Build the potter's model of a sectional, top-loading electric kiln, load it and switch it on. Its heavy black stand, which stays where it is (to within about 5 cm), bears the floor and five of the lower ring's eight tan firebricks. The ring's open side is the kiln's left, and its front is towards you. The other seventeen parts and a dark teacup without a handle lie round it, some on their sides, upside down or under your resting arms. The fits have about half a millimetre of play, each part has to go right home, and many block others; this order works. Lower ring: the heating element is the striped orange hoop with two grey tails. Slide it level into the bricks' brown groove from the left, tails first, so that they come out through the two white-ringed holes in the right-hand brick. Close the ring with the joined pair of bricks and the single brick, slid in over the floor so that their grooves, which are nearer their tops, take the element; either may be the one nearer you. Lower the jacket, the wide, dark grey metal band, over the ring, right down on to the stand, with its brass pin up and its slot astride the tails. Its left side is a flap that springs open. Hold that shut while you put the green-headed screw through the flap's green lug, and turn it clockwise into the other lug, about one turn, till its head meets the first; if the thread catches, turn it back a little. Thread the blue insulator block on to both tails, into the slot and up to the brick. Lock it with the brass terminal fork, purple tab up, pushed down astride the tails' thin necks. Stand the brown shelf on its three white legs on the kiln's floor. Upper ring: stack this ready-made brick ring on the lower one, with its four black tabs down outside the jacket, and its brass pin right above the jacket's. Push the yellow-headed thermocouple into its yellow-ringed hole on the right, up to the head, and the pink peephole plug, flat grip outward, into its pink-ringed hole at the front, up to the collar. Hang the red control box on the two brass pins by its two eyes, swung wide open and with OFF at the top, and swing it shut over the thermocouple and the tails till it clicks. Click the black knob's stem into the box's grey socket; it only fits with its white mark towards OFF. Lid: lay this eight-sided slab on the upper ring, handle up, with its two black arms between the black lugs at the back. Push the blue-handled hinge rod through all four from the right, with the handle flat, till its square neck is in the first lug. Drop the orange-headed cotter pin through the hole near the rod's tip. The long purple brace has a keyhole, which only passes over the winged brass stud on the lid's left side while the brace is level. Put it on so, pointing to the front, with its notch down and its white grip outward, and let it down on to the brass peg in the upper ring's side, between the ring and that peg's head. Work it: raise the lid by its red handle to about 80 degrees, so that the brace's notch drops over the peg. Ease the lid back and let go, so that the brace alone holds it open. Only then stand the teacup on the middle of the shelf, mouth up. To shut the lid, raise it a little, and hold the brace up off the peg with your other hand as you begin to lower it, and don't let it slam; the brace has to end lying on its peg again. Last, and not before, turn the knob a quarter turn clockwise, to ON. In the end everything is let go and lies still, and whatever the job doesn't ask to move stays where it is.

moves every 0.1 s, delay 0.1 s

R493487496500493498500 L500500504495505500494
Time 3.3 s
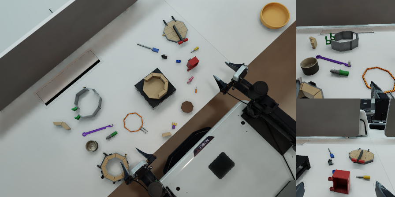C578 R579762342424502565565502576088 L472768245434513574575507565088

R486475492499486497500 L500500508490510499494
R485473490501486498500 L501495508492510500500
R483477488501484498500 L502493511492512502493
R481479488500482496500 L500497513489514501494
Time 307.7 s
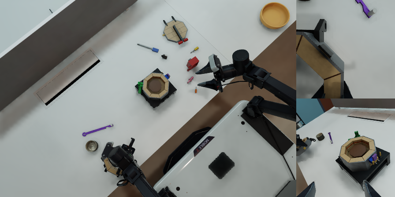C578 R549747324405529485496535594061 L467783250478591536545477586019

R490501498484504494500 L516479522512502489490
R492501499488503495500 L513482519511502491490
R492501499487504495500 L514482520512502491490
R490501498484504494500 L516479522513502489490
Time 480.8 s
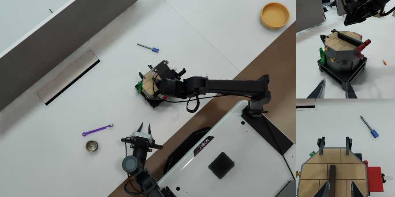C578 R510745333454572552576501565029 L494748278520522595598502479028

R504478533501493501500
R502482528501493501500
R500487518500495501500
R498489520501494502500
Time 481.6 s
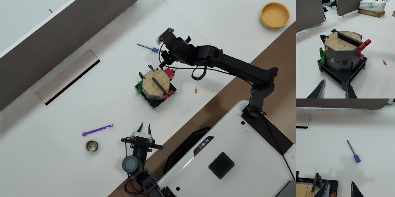C578 R513733356447569550570501572029 L494748278520522595598502479028

R493502526501493503500
R493501537502493504500
R493501524501494503500
R491505521501493503500
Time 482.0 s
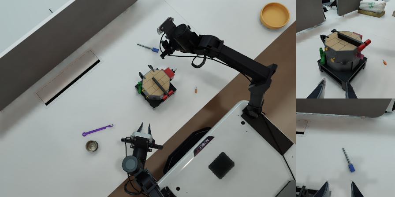C578 R513734367444567549566501575029 L494748278520522595598502479028

R490508525502492504500
R490512534502492504500
R492510523502494503500
R491514518502493503500
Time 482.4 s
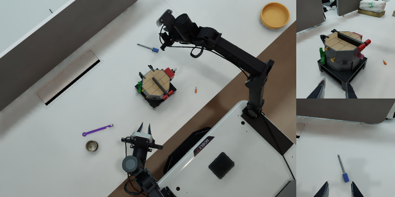C578 R512738378440565547562501578029 L494748278520522595598502479028

R489517519502492505500
R490524526502492505500
R493516518502494503500
R492518511502493504500
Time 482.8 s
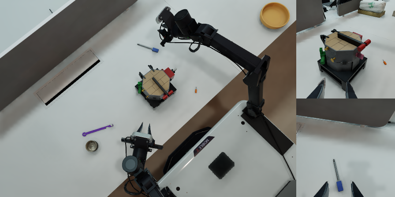C578 R510746386436562544557501582029 L494748278520522595598502479028

R491523510503492505500
R492530513503491505500
R494518511502494504500
R494520505502494504500
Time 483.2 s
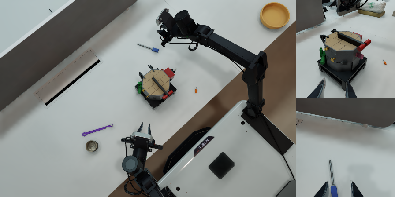C578 R509756391431560541552501586029 L494748278520522595598502479028

R494526501503493505500
R495534501503492505500
R496521503502494505500
R497520499502494505500
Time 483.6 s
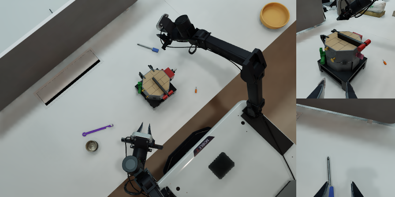C578 R509768392428557538547500588029 L494748278520522595598502479028

R498525493503493505500
R499532491503493504500
R498519494502495504500
R500517492502495504500
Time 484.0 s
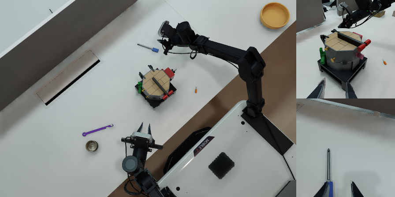C578 R510779390424555535543500591029 L494748278520522595598502479028

R501518490502494505500
R502521488502494504500
R500514491502495504500
R499511491502496503500
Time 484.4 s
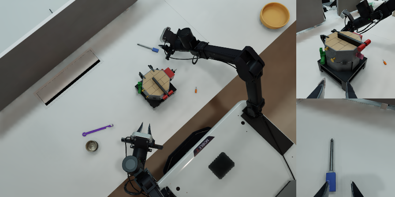C578 R512787387422553533539500592029 L494748278520522595598502479028

R499509491501496503500
R500508492501496503500
R499506492501496503500
R499505493501496502500
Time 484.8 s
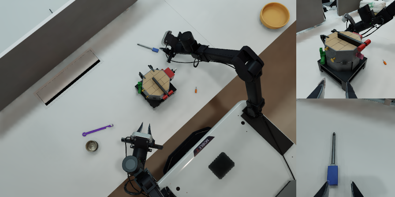C578 R513791385421551533538499593029 L494748278520522595598502479028

R499505493500497502500
R499506493500497502500
R499506493500497502500
R499504494500497502500
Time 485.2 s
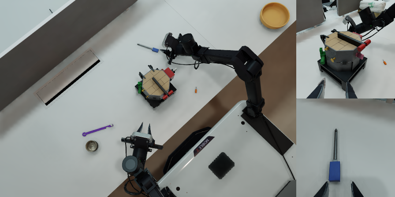C578 R513793383420551533537499593029 L494748278520522595598502479028

R498501495500497502500
R497499496500497502500
R497500496500497502500
R498500496500497502500
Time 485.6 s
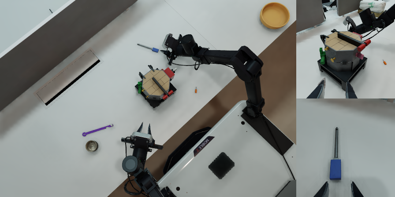C578 R514794383420550532537499593029 L494748278520522595598502479028

R498500496500497502500
R498500496
R498499497
R498500497
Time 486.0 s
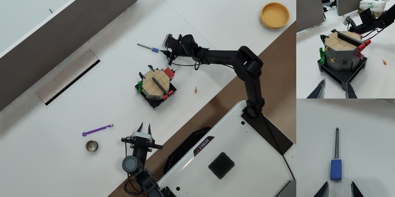C578 R513794383420550532536499593029 L494748278520522595598502479028

R498500497
R498500497
R498499497
R498499497
R498500497
R499500498
R499500498
R499500498
R499500498
R499500498
R499500498
R499500498
R499500498
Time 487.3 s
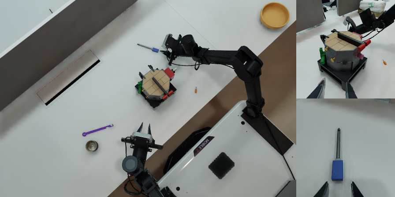C578 R513794382419549531535499594029 L494748278520522595598502479028

hold
hold
hold
hold
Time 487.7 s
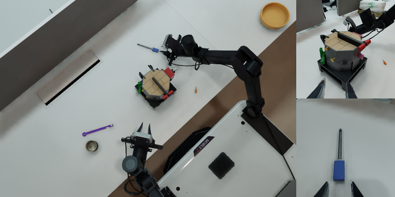C578 R513794382418549530534499594029 L494748278520522595598502479028

hold
R493506502
R488510503
R486511504
R489505504
R491502505
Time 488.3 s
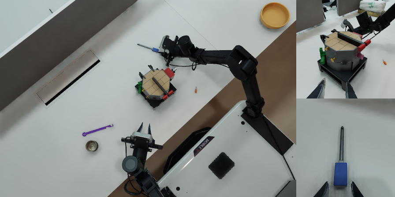C578 R509798382418549529533499594029 L494748278520522595598502479028

R492502505
R492502505
R493502505
R493501505
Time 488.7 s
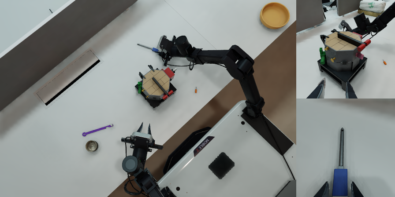C578 R506800384418549529533499594029 L494748278520522595598502479028

R494502504
R496502503
R498501502
hold
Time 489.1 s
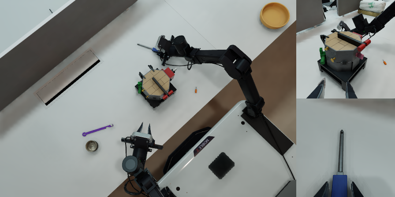C578 R504801384418549529533498594029 L494748278520522595598502479028

hold
hold
hold
hold
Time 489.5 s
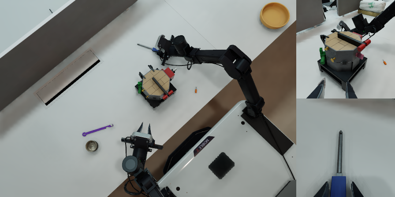C578 R504801385418549530534499594029 L494748278520522595598502479028

hold
R500501500
R499502499
hold
hold
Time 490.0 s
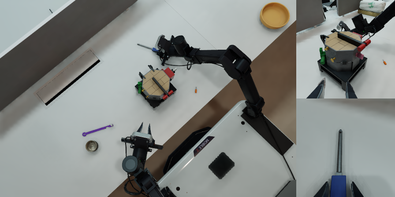C578 R504801385418549530534499594029 L494748278520522595598502479028

hold
hold
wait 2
R500499501500500500479
R500500501500500499479
